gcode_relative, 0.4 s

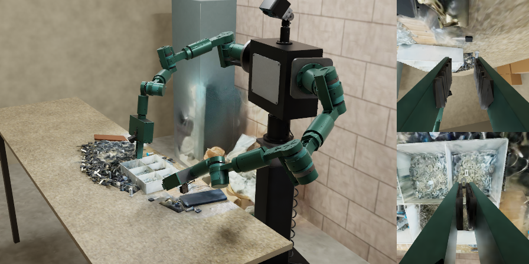R 567 -117 91, 14 8 -99, 20 -98 -5, 5. L 528 202 94, 35 -74 -58, 91 42 2, 25. Camera 947 1676 862, -32 -88 -34, -94 34 0

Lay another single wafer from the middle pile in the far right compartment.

T1 G91 G1 X10.9 Y-9.7 Z0.2 A0.0 B-0.8 C1.4 S3.0
T2 G91 G1 X0.0 Y0.0 Z0.0 A0.0 B0.0 C0.0 S26.5
